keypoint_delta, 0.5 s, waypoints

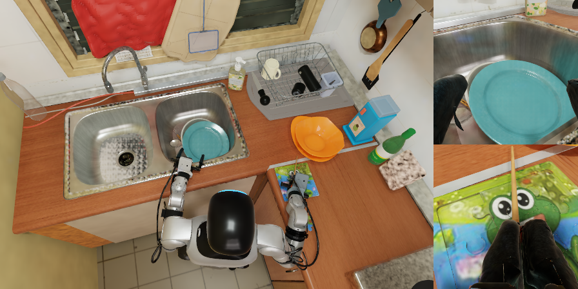R 341 996 367, 23 51 83, 96 0 -27, 6. L -86 968 471, 26 8 96, 96 7 -26, 78. Camera 1010, 2 88 47, 100 -2 0

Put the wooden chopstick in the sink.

R493475503505501497494501500 L500500500
